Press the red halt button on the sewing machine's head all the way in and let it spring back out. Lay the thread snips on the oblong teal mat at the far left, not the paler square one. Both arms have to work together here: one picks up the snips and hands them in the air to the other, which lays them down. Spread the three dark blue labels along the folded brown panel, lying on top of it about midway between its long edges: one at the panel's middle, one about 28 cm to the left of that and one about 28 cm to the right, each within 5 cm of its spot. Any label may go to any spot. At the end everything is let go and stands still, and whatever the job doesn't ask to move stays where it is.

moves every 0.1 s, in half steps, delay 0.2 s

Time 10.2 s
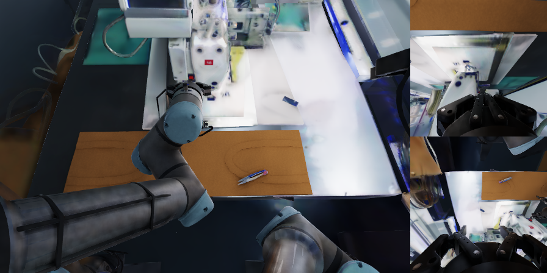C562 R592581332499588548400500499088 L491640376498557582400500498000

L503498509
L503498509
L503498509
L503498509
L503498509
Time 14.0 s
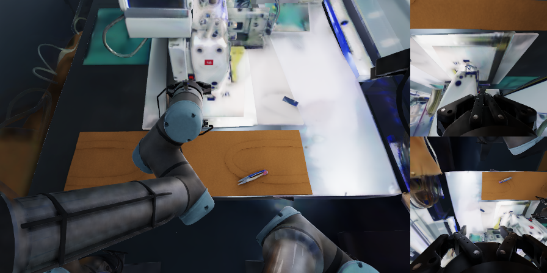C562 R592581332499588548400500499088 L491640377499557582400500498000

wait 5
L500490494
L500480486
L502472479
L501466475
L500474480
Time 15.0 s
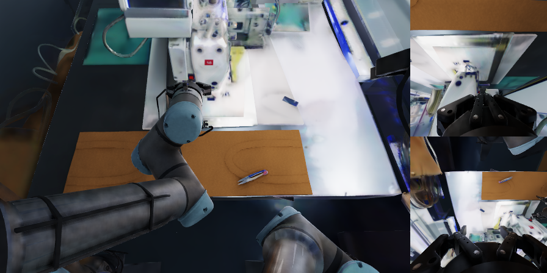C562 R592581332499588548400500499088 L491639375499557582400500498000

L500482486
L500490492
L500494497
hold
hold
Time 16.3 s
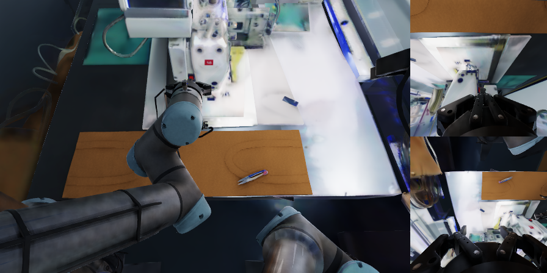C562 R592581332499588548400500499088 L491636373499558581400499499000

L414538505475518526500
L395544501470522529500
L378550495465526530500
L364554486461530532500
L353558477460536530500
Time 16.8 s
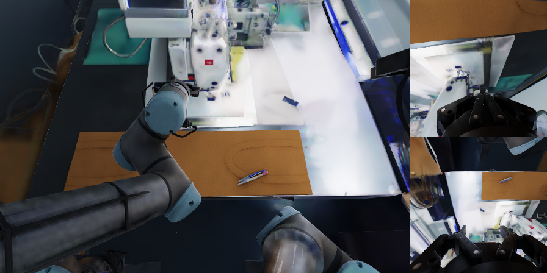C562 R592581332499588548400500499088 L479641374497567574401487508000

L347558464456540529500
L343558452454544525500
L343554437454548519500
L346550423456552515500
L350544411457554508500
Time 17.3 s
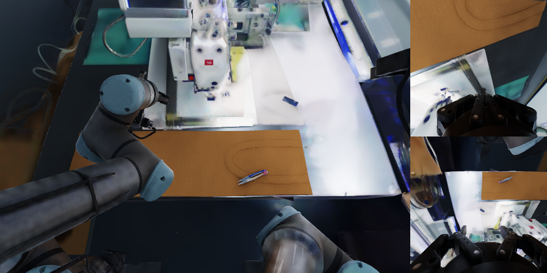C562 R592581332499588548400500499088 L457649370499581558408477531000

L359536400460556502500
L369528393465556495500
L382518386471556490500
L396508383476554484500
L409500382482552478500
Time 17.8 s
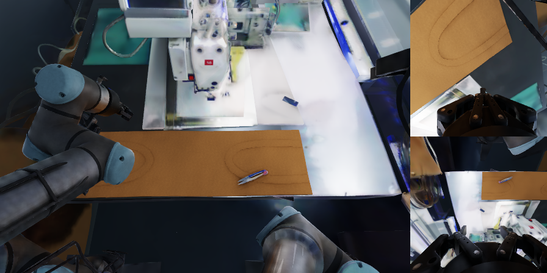C562 R592581332499588548400500499088 L435655356511592538422484560000

L422492387489548474500
L434484391495546472500
L445478397501542472500
L455474407505538470500
L463470416509534472500
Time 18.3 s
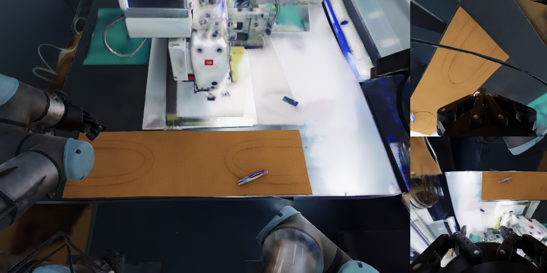C562 R592581332499588548400500499088 L423654339530592526439498579000

L470470426510528473500
L477470436513524476500
L483472447513518479500
L488476459512514483500
L492482472509510489500
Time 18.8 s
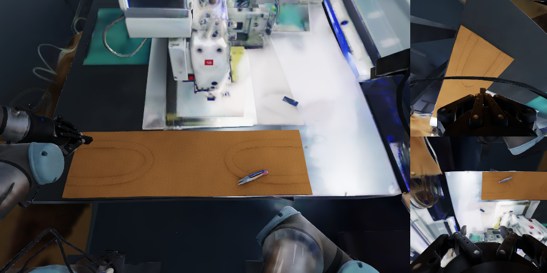C562 R592581332499588548400500499088 L418650328546585524453501588000

L496490482506506492500
L497494489504504496500
L499498493
L499500496
hold
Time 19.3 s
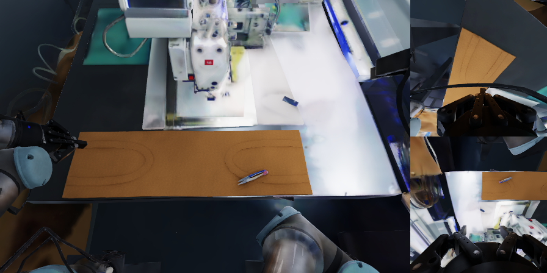C562 R592581332499588548400500499088 L417647325551582525456500590000

hold
hold
hold
hold
hold
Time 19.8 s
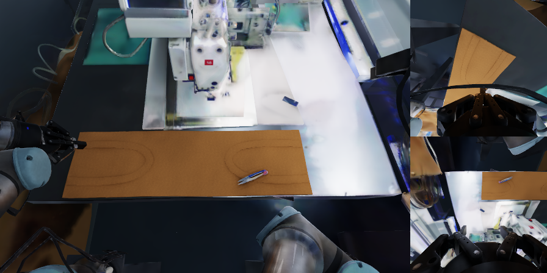C562 R592581332499588548400500499088 L417648324552582525457499590000

R499504501500498500500
R499514504499492499500
R494530508496484496500
R491550514492472494500
R485572520490460493500
R480594522487448490500
R471614525486436488500
R463632525485426487500
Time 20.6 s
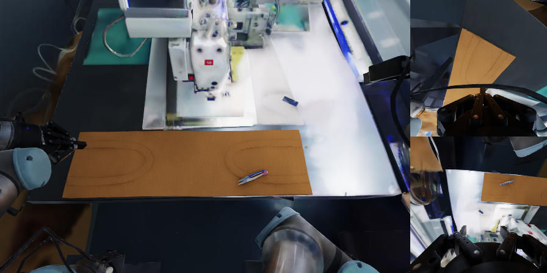C562 R591588333496589545401503486088 L417648324552582525456499590000

R454648522485416487500
R444662517485408487500
R433672509485400487500
R425680500486396488500
R417686488486392491500
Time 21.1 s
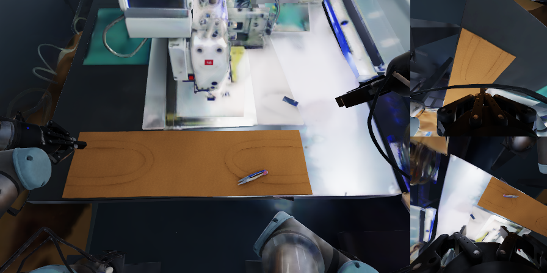C562 R585609337486593534416506446088 L417648324552582525456499590000

R411686477487390493500
R406686466489388497500
R402680453490388498500
R402672441492390500500
R405662433493394504500
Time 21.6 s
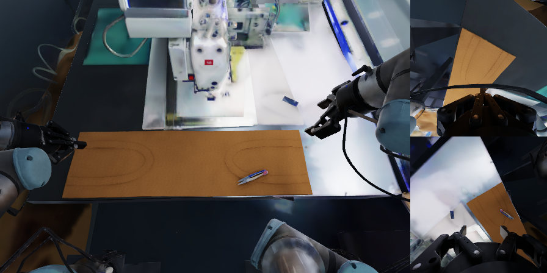C562 R572636335475596516458504409088 L417648324552582525456499590000

R408650427494400506500
R415638423494406506500
R424622424496416507500
R432606427496426507500
R445588434497436508500
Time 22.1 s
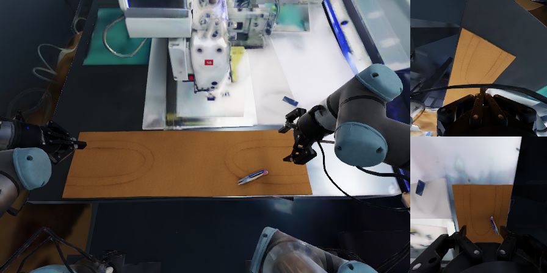C562 R558659325470595498510501401088 L417648324552582525456499590000

R454568444497448506500
R468548458497462506500
R479532473499476504500
R489518483499486501500
R495510491499494501500
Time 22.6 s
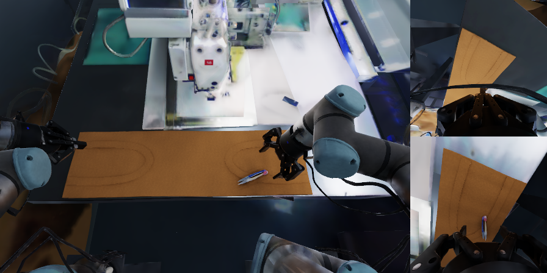C562 R551670316469594487538500407088 L417648324552582525457499590000

R497506494
R497504497
R499502499
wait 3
R497510497500500500460 L500500500500500500540
R494522494500500500460 L500500500500500500540
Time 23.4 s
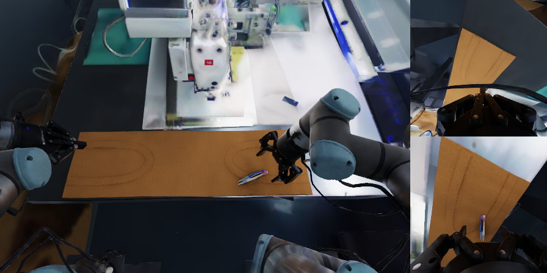C562 R550671315469594486540500408088 L417648324552582525457499590000

R493526493500500500460 L500500500500500500540
R492532494 L500500500500500500540
R492532494500500500466 L500500500500500500525
R493532496500500500481 L500500500500500500510
R494532497500500500495
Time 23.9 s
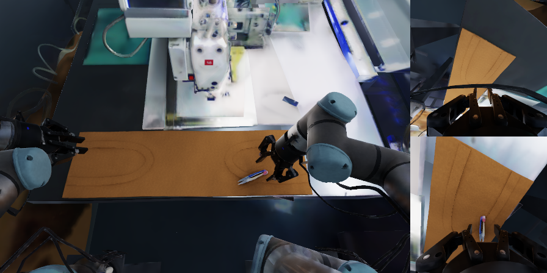C562 R549675314469594486540500408047 L417648324552582525457499590040

R496524499500500500494
R497516500500500500461
R497510500500500500462
R500504500500500500462
R500502500500500500462
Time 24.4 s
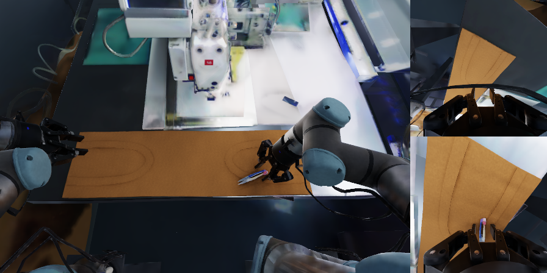C562 R549679314469594486541500409042 L417648324552582525457499590042

R500500500500500500474
R500498500500500500489
R500498500500500500491
R500498500500500500491
R500498500500500500491
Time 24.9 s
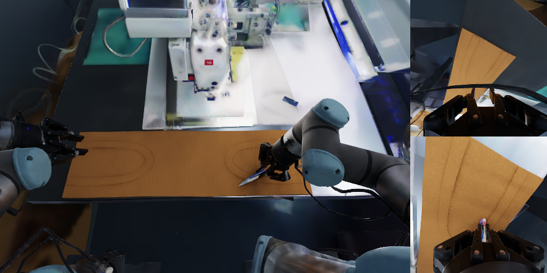C562 R548679314469594486541500409013 L417648324552582525457499590042

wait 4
R501494501
R500488500
R500484500
R500482500
R500482500
R500484500
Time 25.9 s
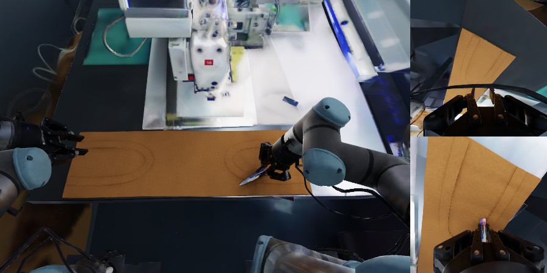C562 R548677314469594486541500409013 L417648324552582525457499590042

R500486500
R500486500
R500488500
R500488500
R500490500
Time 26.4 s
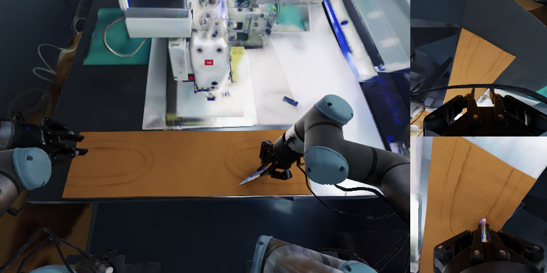C562 R548675314469594486541500409013 L417648324552582525457499590042

R500490500
R500492500
R500492500
R500492500
R500492500
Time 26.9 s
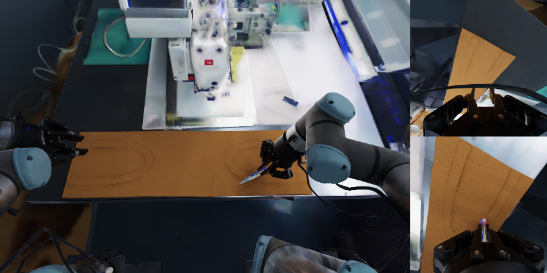C562 R548673314469594486541500409013 L417648324552582525457499590042

R500492500
R500492500
R499492499
R499492499
R499494499
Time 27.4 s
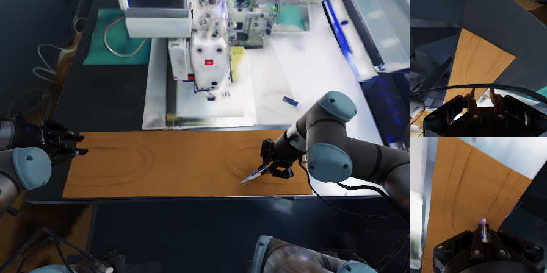C562 R548672314469594486541500409013 L417648324552582525457499590042

R500496500
hold
hold
hold
hold
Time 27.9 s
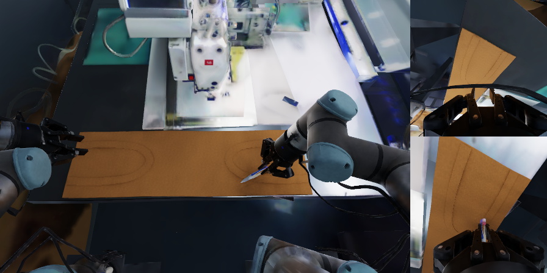C562 R548671314469594486541500409013 L417648324552582525457499590042

R496498507
R483488525
R457476553501500496490
R423462585
R379450614503498494490
R328440635503498494490
R271436643503498494490
R305450609
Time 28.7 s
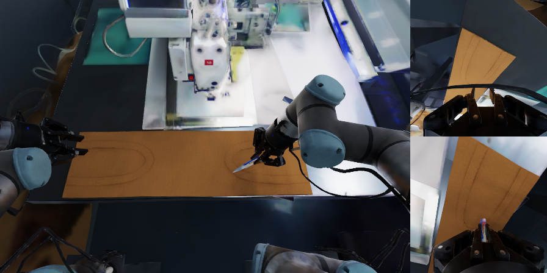C562 R538666325471595486541500409013 L417648324552582525457499590042

R260452597
R216454576501498499490
R264466555
R218468533501498501490
R289480514
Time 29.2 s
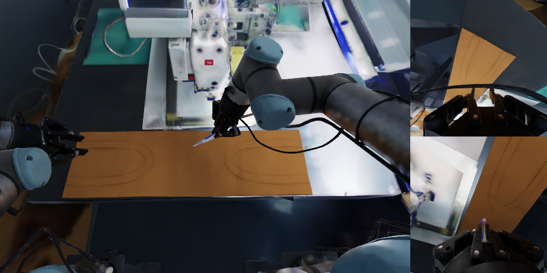C562 R503658342473595487542500409013 L417648324552582525457499590042

R244480491500498503490
R211482465499498504490
R263486464
R245490440497498506490
R255492424497498506490
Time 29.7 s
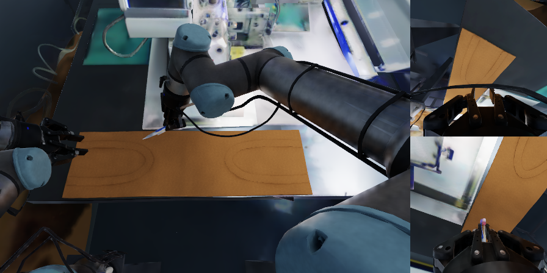C562 R465654342472595487543501409013 L417648324552582525457499590042

R271496415496498504490
R313498424
R374500444
R424502465
R462504481
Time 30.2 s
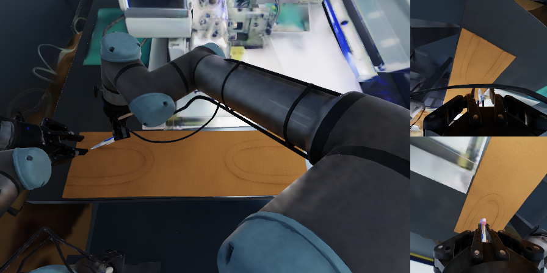C562 R432653332470594485543500410013 L417648324552582525457499590042

R482504490
R492504494
R496504499
hold
hold
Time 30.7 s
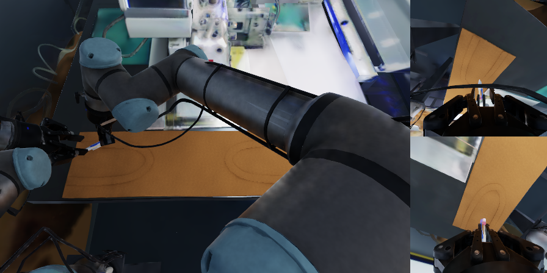C562 R427653329470594485543500410013 L417648324552582525457499590042

hold
hold
hold
hold
hold
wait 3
